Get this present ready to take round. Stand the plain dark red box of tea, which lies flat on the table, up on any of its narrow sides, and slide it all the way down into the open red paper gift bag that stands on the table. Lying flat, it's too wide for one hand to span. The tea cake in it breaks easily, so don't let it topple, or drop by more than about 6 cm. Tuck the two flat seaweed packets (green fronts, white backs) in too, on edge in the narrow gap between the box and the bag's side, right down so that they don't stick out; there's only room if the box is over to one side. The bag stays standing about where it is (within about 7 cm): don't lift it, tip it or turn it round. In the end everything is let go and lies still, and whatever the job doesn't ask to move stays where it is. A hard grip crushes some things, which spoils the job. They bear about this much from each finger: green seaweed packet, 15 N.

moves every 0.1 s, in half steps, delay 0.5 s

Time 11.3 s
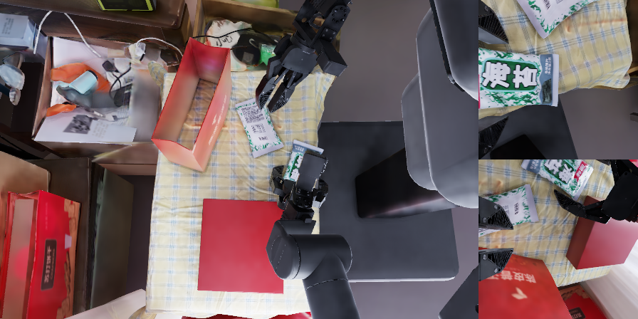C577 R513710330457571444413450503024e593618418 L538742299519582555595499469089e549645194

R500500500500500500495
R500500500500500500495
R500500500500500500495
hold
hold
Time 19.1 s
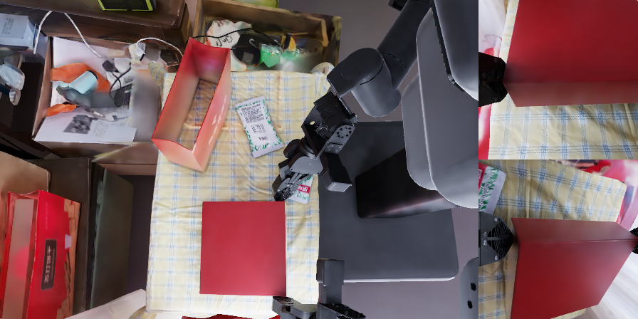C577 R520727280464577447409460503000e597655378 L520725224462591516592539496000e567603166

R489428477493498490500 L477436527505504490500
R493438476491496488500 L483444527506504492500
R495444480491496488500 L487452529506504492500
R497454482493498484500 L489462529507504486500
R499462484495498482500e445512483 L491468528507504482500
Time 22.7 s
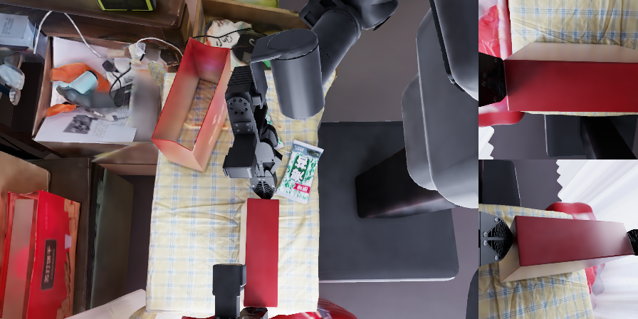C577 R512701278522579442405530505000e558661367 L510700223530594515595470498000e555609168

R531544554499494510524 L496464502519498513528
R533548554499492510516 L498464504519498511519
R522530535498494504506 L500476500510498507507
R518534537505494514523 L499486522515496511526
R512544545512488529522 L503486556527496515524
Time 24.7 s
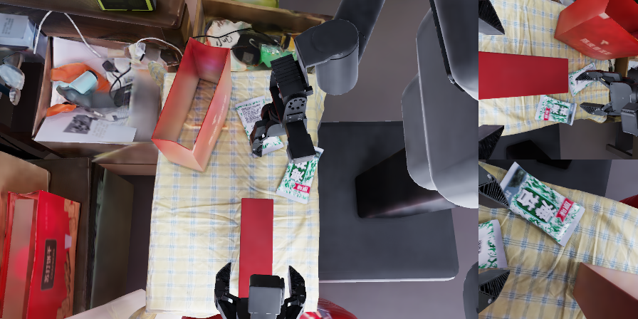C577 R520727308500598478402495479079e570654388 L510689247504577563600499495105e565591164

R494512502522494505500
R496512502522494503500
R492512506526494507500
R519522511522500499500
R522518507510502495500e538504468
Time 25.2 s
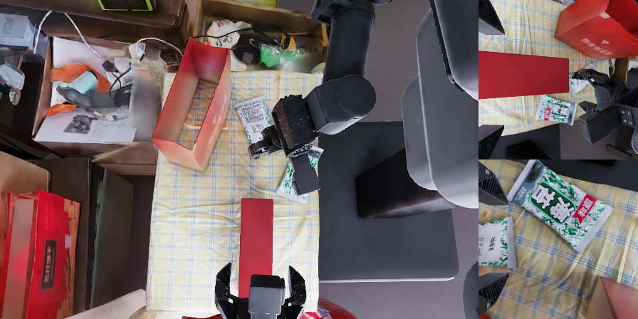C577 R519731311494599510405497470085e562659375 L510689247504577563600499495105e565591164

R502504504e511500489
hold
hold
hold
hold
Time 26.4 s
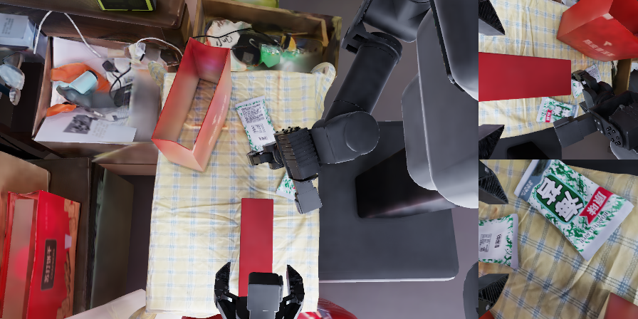C577 R518734312489595530407500464087e576664360 L509692247503578562600499496103e564593165

L500514508498500500500
L501512510
L501510510
L500506508
L500504504500498500460
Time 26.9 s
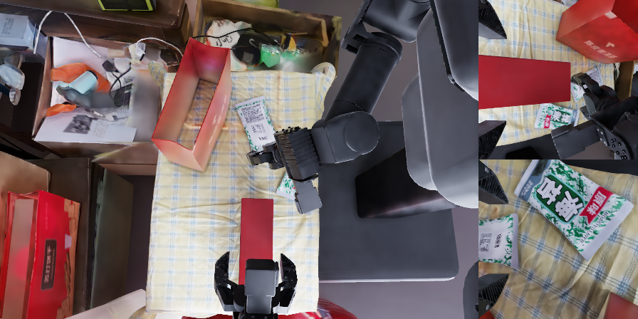C577 R518734312489595530407500464087e576664360 L508696251502578562600500497098e562599165

L500502500500498500460
L502500500500500498460
L502500502500500500470
L500498500500500500480
L500498500500500500480
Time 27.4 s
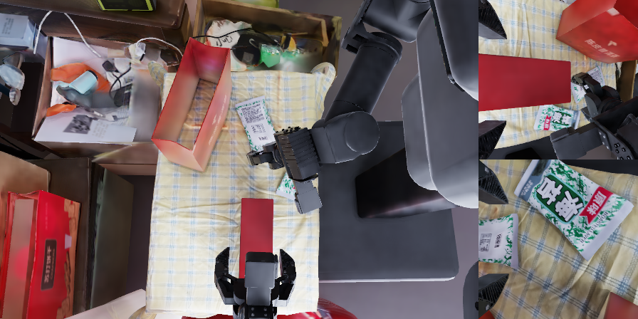C577 R518734312489595530407500464087e576664360 L507698253501579561600501497095e561602166

L500500500500500500480
hold
hold
hold
hold
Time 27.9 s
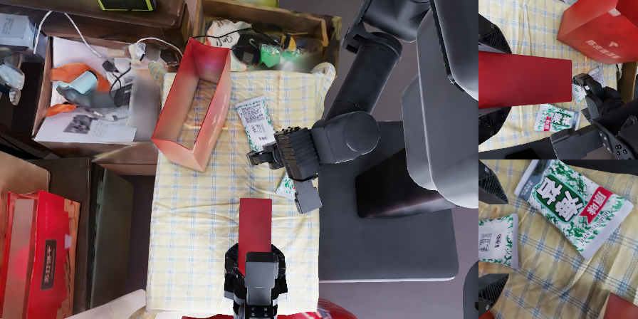C577 R518734312489595530407500464087e576664360 L507699253501579561600500498064e562601166

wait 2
L496468500
L490436501
L474406507500504504490
L462392510500506506490
L461388512502506504490
L459390512502506504490
L457396526500506506490
L456398540500508508490
L459406564502510506490
L458418576502510506490
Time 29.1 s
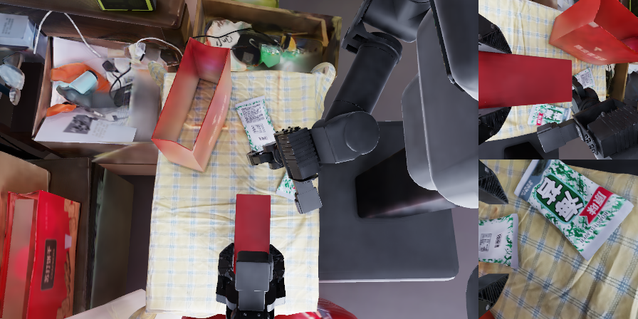C577 R518734312489595530407500464087e576664360 L505681253504579561600498496064e562595165

L464434578504510506490
L468446570504508506490e418560546
L473456561502508504490e424548548
L473460565502508504490
L471466568502506504490
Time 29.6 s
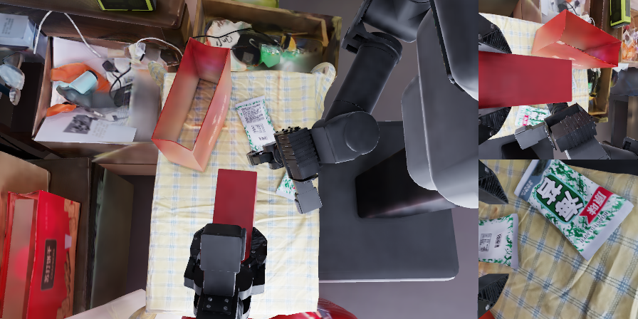C577 R518734312489595530407500464087e576664360 L496659262508580560600497491064e553600167

L475470563502506504490
L477474563500506502490
L475476567500506502490
L477478565500508502490
L479486565500506502490
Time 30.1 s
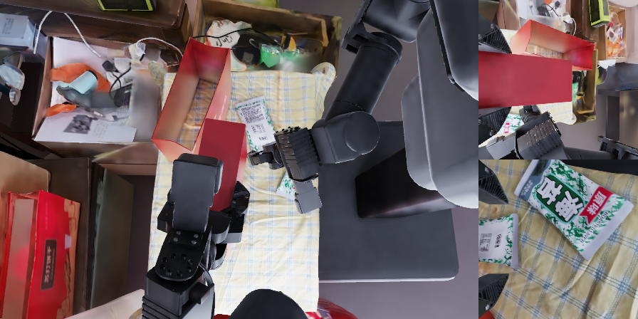C577 R518734312489595530407500464087e576664360 L490649279511579560599499484064e533613179

L477490567500504502490
L481490563502504502490
L479492563502504504490
L477494567500506504490
L479494565
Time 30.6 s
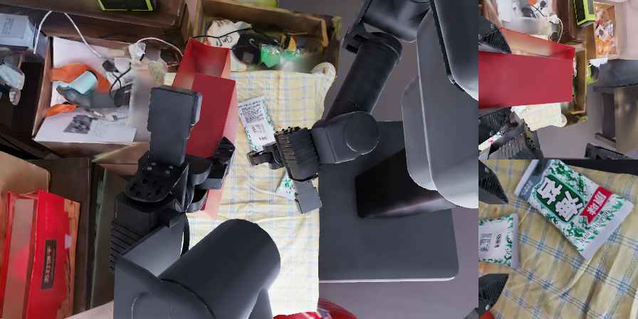C577 R518734312489595530407500464087e576664360 L485644295514579559598499479064e517614193

L479494565500504502490
L479494565502504502490
L481494561
L488494537500502502490
L490492531500504502490
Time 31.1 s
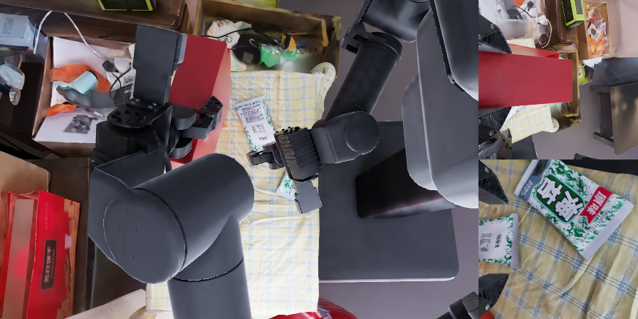C577 R518734312489595530407500464087e576664360 L481644311516579559597499475064e508614207

L486492531
L488492533
L491492526
L493492522
L491492518502502502490
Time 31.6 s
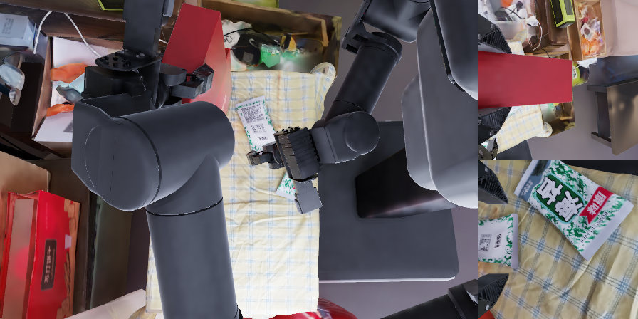C577 R518734312489595530407500464087e576664360 L478645324517579558596499473064e502613219

L491492518
L491492516
L495492518500502502490
L495492514
L496490508
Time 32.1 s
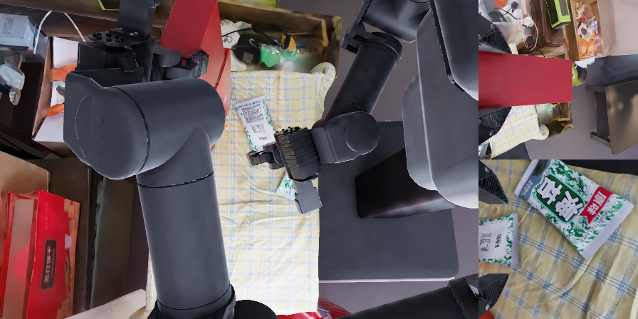C577 R518734312489595530407500464087e576664360 L476645330518579558596499472064e500612225

L496490504
L496492502
L496492502
L496492502
L498494502
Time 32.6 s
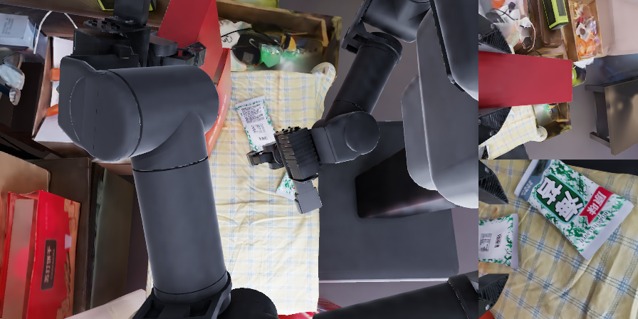C577 R518734312489595530407500464087e576664360 L475645334519579558596499471064e500611228

L498496502
L500496502
hold
hold
hold
hold
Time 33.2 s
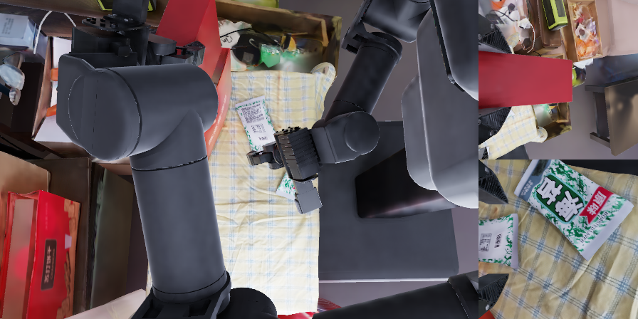C577 R518734312489595530407500464087e576664360 L475644334518579558596499471064e499611228

R497518512502502500505 L500514500
R493534524502504500505 L502530500
R496542530502506498506 L504544498
R496542532502506498500 L506548498
R497534520 L504558498
R501524510 L506570498
R502512502 L508580496
R502504502 L508582496
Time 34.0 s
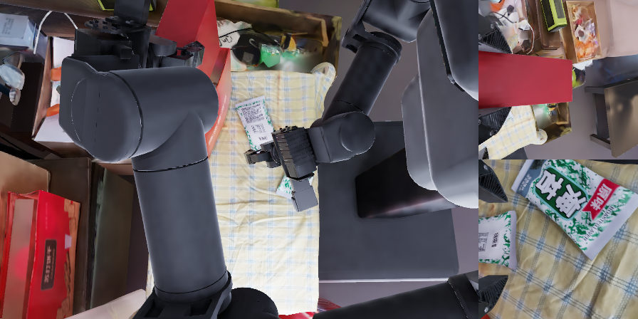C577 R517738314489595530406500466091e576664360 L474647334518579559596500471064e500613228

L508566496
L508566496
L506572498
L510562495
L512556495
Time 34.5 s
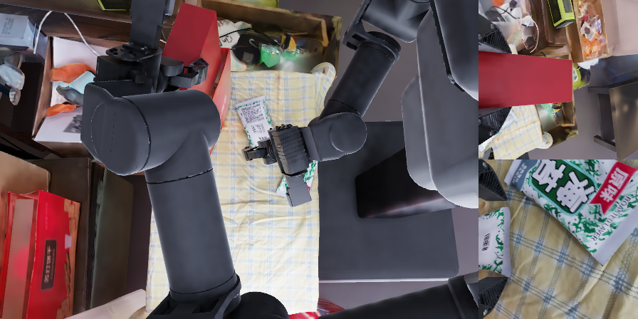C577 R516744317490595531406501467093e576664360 L475661334517579559596501471064e503620227

L510550499
L510546495
L510538495
L508534498
L510532497
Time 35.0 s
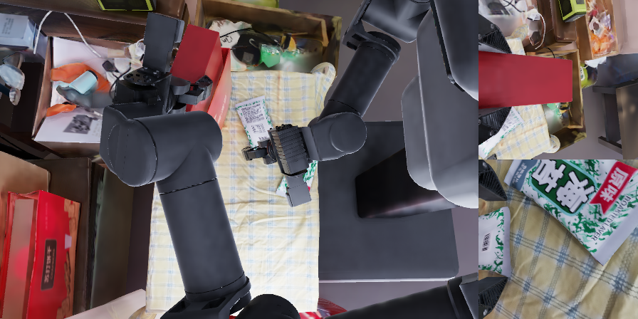C577 R516744317490595531405501467093e576664360 L475676334518579558596500471064e507626226

L510528497e502502494
L508524498e502500494
L504516496
Re490500507 L502514498
Re490500507 L504518500
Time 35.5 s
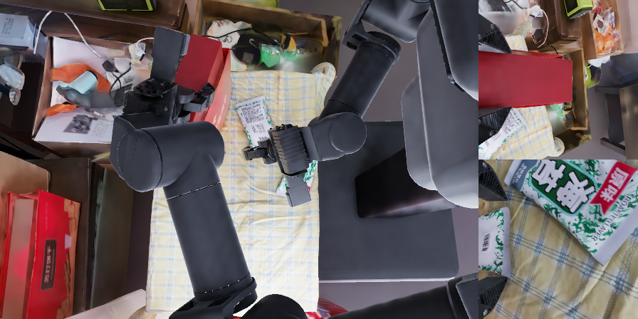C577 R516744318490595531405501468093e576664360 L476684333518579558596500471064e509630225

L506520500
L508516500
L508510500
L506506502
L506506502
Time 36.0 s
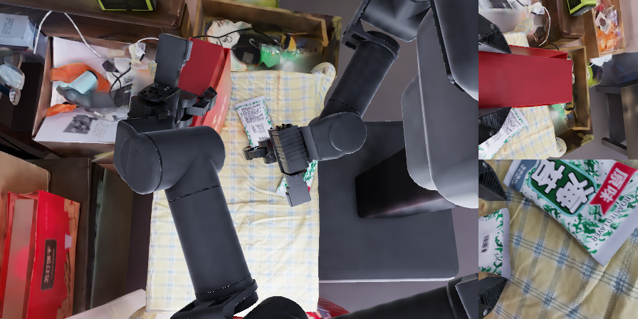C577 R516744318490595531405501468093e575664360 L477688333518579558596500471064e509630225

L506506500
L506506500
L504504500
hold
hold
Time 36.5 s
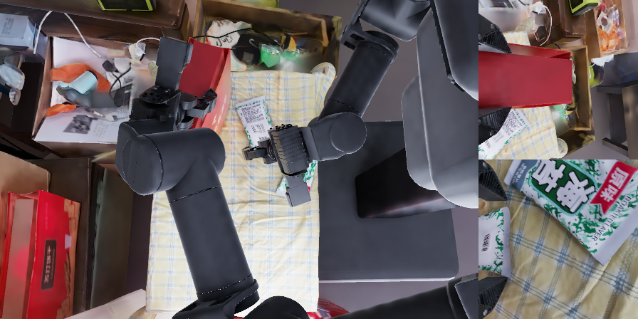C577 R516744318490595531405501468093e575663361 L477690333518579558596500471064e510631225

R500500500500500500495
R500500500500500500495
R500500500500500500491
R500500500500500500491
R500500500500500500491
R500500500500500500491
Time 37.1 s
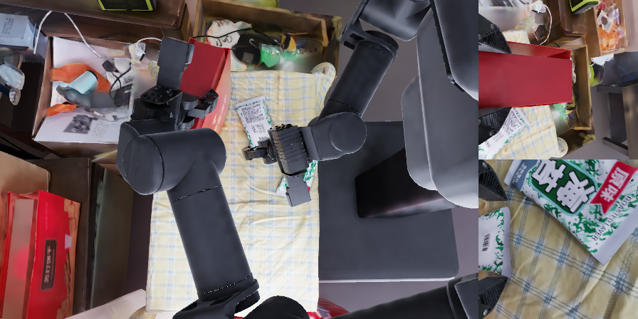C577 R516744318490595531405501468093e574663361 L477690333518579558596500471064e510631225

R502502502500500500491
R502502502500500500491
R502502502502500500491
R502504502502500500495
R502504502500500500495
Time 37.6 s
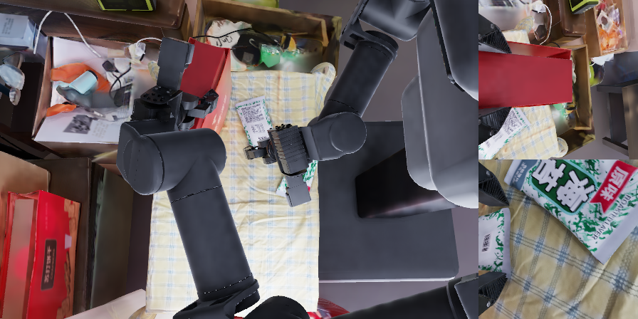C577 R516744317490595531405500468083e574663361 L477690333518579558596500471064e510631225

R502504502500498500495
R502504502500498500506
R502504502
R502504502
R502504502
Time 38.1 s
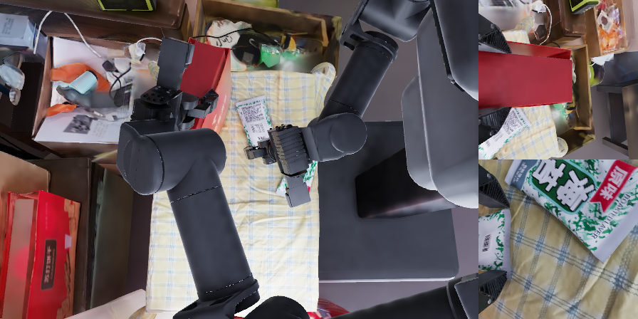C577 R516743317490594531405500468079e574664361 L477690333518579558596500471064e510631225

R502504502
R502504502
R502504502
R502500502
R500498502 L498500502
R498498500 L498500502500502500514
R498496498 L500498502500502502508
R498496498 L498496500500500502520
R496498498 L496502496500498500515
R496498498 L496504496500500500511
L498504498
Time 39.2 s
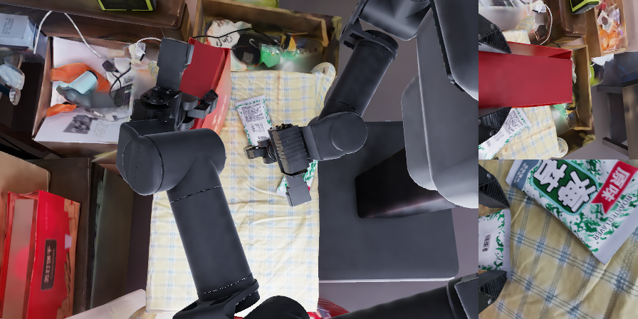C577 R516743318490594531405500467079e574663361 L477691333518579558596499471065e510631225

hold
hold
hold
hold
hold
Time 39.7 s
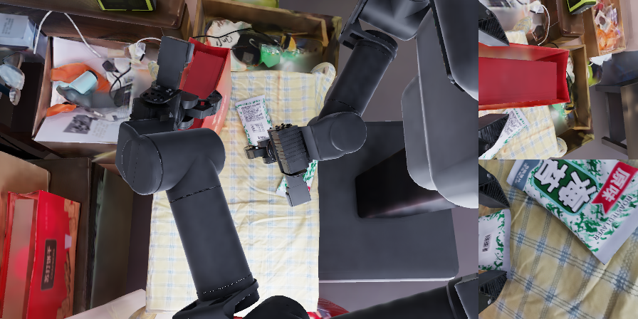C577 R516743318490594531406501467079e574663362 L477690333518579559595500470085e510630224

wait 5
R501472512492508498500 L499466484
R499444522482514499500 L496434470
R498446534478518501500 L496436452
R502458536476520499500 L505460440
R504470530480516499500 L509482445
R500470532482514499500 L513488447502500500505
R504466534478516497500 L519492437504500500505
R500468532482516499500e530482536 L515494441
R500468532482518499500e532482534 L517494443
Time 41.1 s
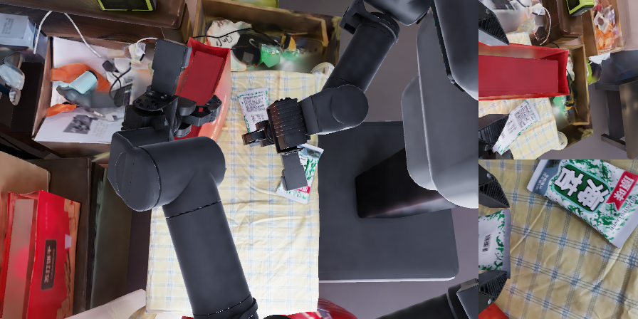C577 R515733321493598519403497477079e576662370 L478681325519579558595500470086e510627218

R504466532478518499500 L519492439
R500468534482516501500 L515494443
R502468534480516499500 L519498445502500498500
R500462536476518499500 L527500441
R498468536482516499500 L523504447e544500458
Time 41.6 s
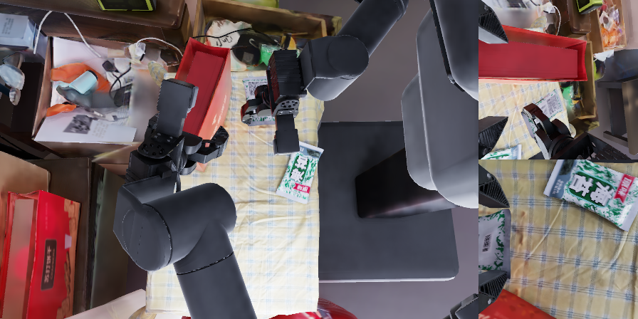C577 R515725328495600502400495491079e582657381 L481679310518578559595501470090e516625203

R498466534482518499500 L532512456504502500500e548504461
R496458534478520501500e536466532 L544522456
R494464532484516503500e531470526 L536522462
R492462534484516503500 L541526476502500498500
R490452533476518503500 L549534479
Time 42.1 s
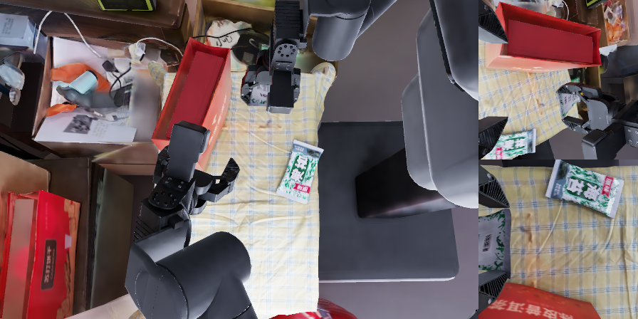C577 R514716336494598482400495507079e589651391 L486679295519578560595500470091e525622190

R488460533482516503500 L543532482
R484460531484518505500 L545534488502500498500
R479446525478520507500 L550540491504500500500
R481456525484516507500 L546538492
R477456523484514509500 L544534494502502496500
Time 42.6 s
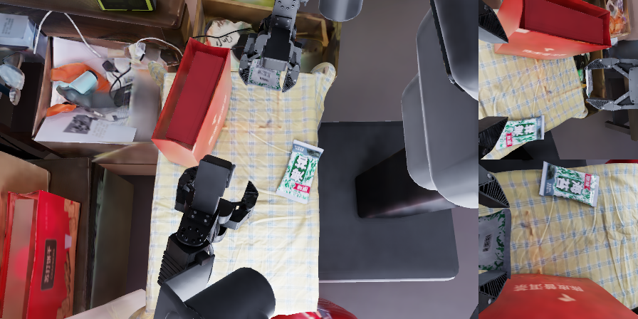C577 R512705342489593464402497522079e598645396 L495684286519577561595501469091e536622182

R473446519481516511500 L546536492
R473448523484518509500 L546538490
R471448520482516509500 L546538492502500498500
R467442518481518511500 L548538494
R469446520483516511500 L546538492
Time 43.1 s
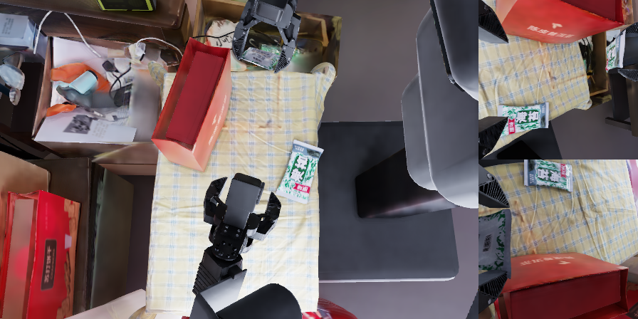C577 R507693348478585452407496536079e606644391 L506693283520575563595501469091e544622177

R469444520483516511500 L542540494502500498500
R465440522481518513500e493510486 L542544498
R469446518483516511500e494506494 L538542496
R469448520485518511500 L534546502502500498500e518524507
R463440516481522513500 L532554508e517532513
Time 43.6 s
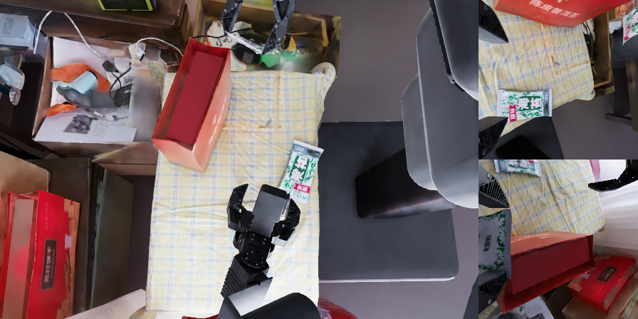C577 R500679352463573442414496550079e608647383 L516702281521574564595501468091e549622175

R471452514485518511500 L526542509
R470458508487520511500e497506490 L521546513
R464458504487528511500e501506484 L521558517502500498500
R480476501492518504500 L521542513
R480480491492520506500 L517544513
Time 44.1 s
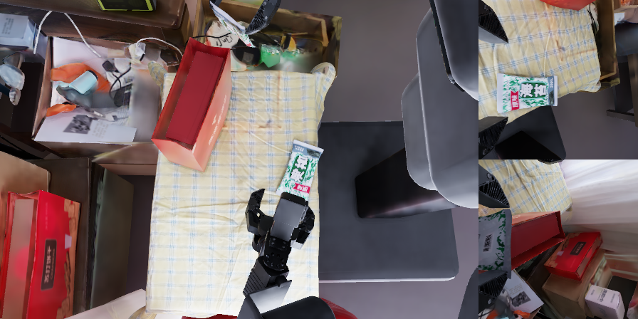C577 R491665356447558439423497563079e606651378 L525714280522573564595501467091e553625176

R469480490492530508500 L515556519
R483486483492518504500e511498489 L517540515
R483492479494520504500e514494497 L508514504
R477500487498532502500
R476500467494534502500
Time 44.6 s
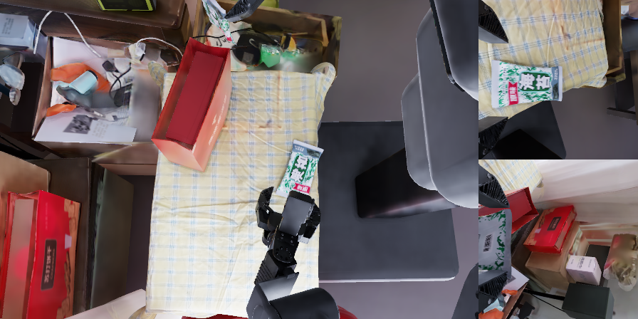C577 R483655359430547446438497578079e605654372 L530725283522573565595500467091e554632180

R474500461494534504500
R474502457494534504500e500504470
R476506457496534502500e493504480
R478508459498532500500
R478504455496530502500
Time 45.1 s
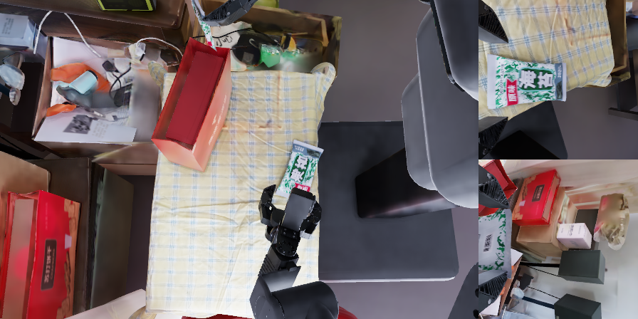C577 R476652358415541466462497592079e606655364 L532732285523572565595500467091e554636183

R484504463496516502500
R486504469496512502500
R487504483498518502500e478508501
R487506477498514500500
R487506481500512500500
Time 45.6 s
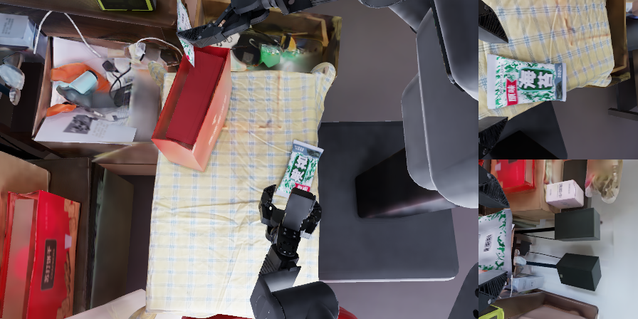C577 R469653352407538499498497600079e604657354 L532732286523572565595500468091e554636183

R491504484498508500500
R495508486498512502500
R496512492500520506500e494502506
R495520482500520504500e492502504
R497516486500510500500
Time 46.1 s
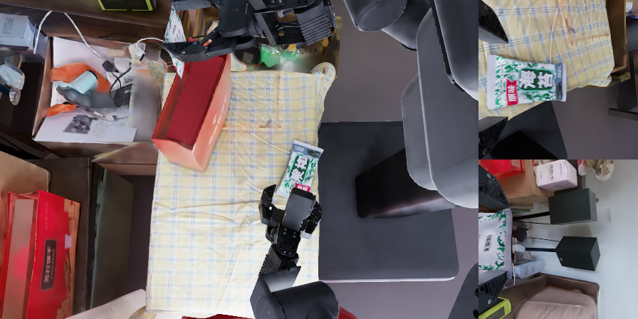C577 R466653348408536514514499599079e599659352 L532732286523572565595500468091e554636183

R497508486
R500502494e497500512
R500502494e497500512
R500502496
R500504496
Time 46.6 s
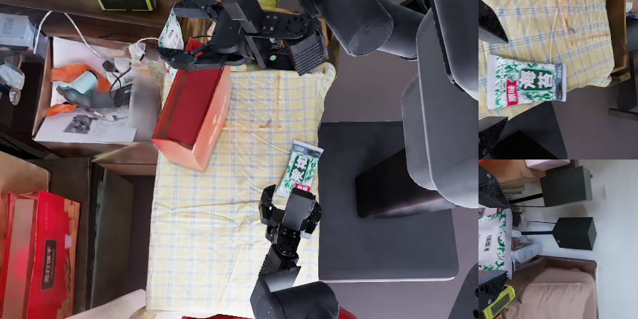C577 R465655347410533528530499595079e597660352 L532732286523572565595500468091e554636183

R502504498
hold
hold
hold
hold
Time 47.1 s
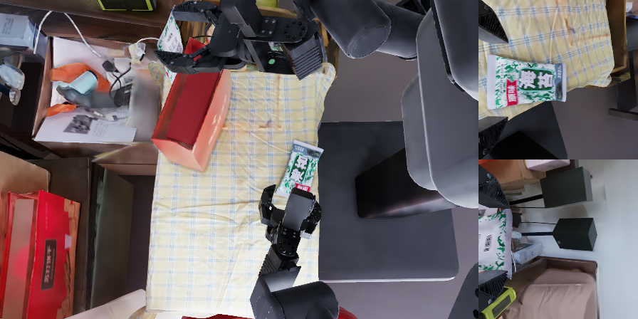C577 R464655346410533528530500595079e596660352 L532732286523572565595500468091e554636183

R502510498
R504522498
R504532500e506496542
R504534500e499496552
R500530502
R500530500
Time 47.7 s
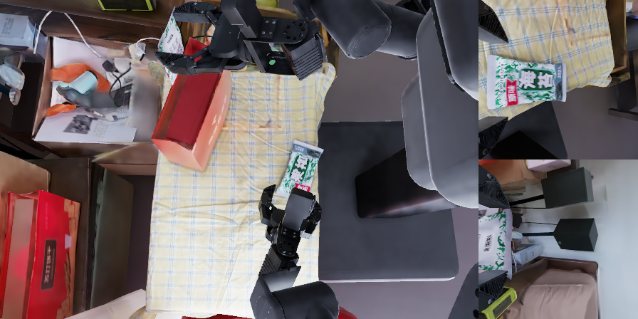C577 R465656346410533528530500596079e596660353 L532732286523572565595500468091e554636183

R502542500e498494542
R502552500e497492554
R500560500504496500500
R502564498
R504570500502496498500 L502516506
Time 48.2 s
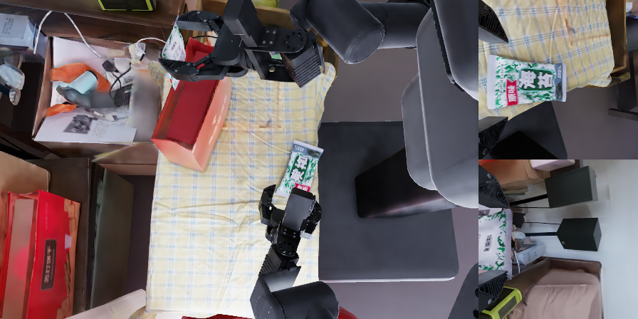C577 R465662346410533528530500595079e597659361 L532732286523572565595500468091e554636183

R504562500e496494532 L507528510
R502550502502496498500e490494535 L511528509
R498536498 L512524505
R500530498 L510522505
R500524500 L508520506500498500500
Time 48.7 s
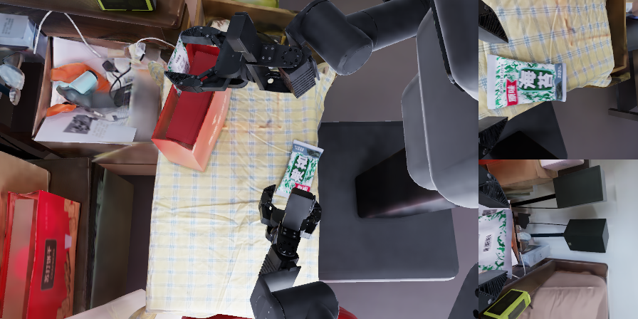C577 R465676346409532527528500596079e598658369 L532732286522572565595500468091e554636183

R500520500500498500500e491498516 L508516504
R498514500e489498521 L508512502
R498514500 L506510502
R498514500 L504510502
R500514500 L504510500
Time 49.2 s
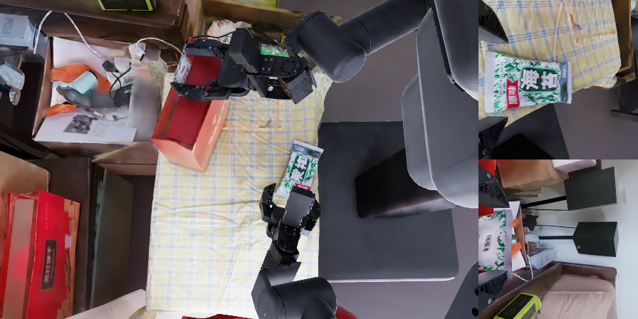C577 R466687346409533525526499597079e597657373 L533738287522573565595500468091e554640186

R498510500 L504510500
R498506498500498500514 L504506500500500500495
R498504498500498500511e495498510 L506502502500500498495
R500502500500500500509 L506500502500502498491
L504500500500502500491
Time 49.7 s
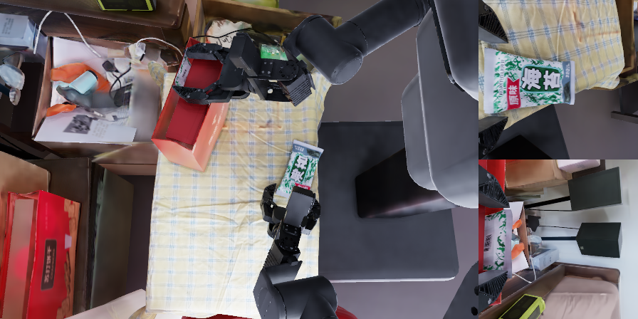C577 R466691346409533524525500597079e596657375 L534741288521572566595501469091e554641187

L502502500500500500491
L502502500500500500491
L502502498500500500491
L502504498500500500491
L502504498498500500491
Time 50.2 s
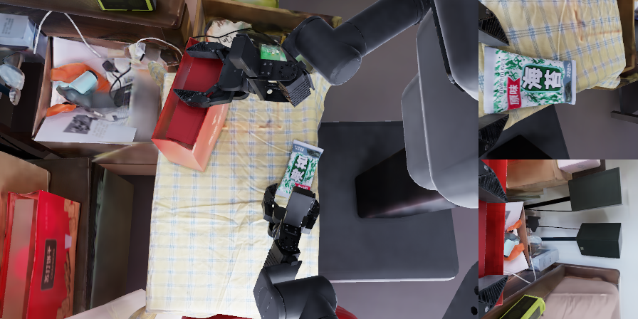C577 R466692346409533524525500597089e595657376 L534742288521572566595500469084e554641188

L502504496498500500495
L502504496498500500495
L502504498500500500495
L502504498500500500506
L502504496
